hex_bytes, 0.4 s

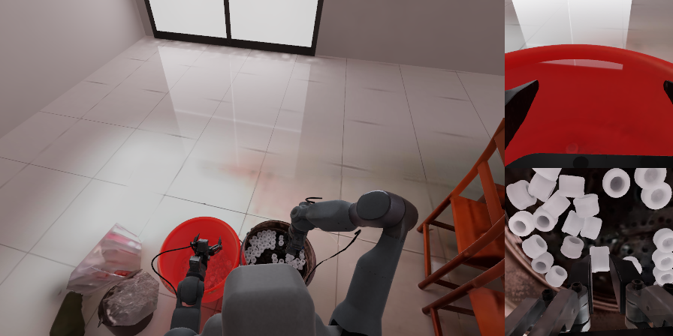R 157 1158 561, -9 99 8, -95 -11 28, 16. L -217 1144 624, 10 29 95, 99 2 -11, 101. Camera 1503, -1 74 68, 100 1 0

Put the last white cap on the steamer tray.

81F9BD84676C76F387FD5800800800800800800000
